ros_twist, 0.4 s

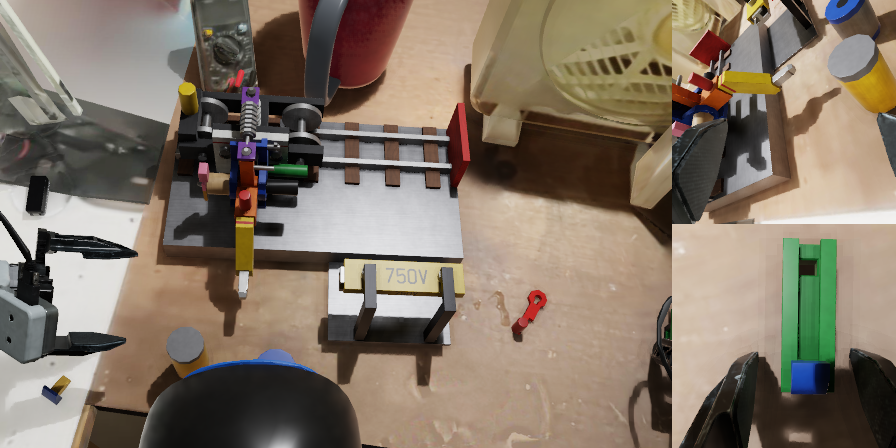R 193 -471 19, 46 -18 -87, -31 -95 3, 51. L 237 140 105, 10 -92 -38, -73 19 -66, 81. Camera -3 -2 716, 46 -10 -88, -5 -99 9

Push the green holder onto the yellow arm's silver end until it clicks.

right_twist: {linear: {x: 0.006, y: 0.000, z: 0.002}, angular: {x: 0.01, y: -0.01, z: 0.00}}
right_gripper: {position: 0.000}
left_twist: {linear: {x: 0.000, y: 0.000, z: 0.000}, angular: {x: 0.00, y: 0.00, z: 0.00}}
left_gripper: {position: 0.082}
